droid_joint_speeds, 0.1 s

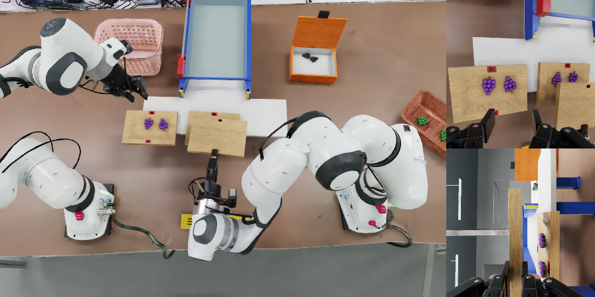R joints 83 45 29 -100 -81 63 -122, 106 31 203, 99 -13 -4, -4 0 -100, 17. L joints -45 -47 9 -157 -11 122 -28, 264 278 336, -2 -34 -94, -5 -94 34, 51. Camera -304 -4 1267, 38 1 -93, -2 -100 -1

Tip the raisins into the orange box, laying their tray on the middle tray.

[0.02, 0.06, -0.01, 0.09, -0.05, 0.03, -0.02, 1.00, 0.00, 0.00, 0.00, 0.00, 0.00, 0.00, 0.00, 0.42]
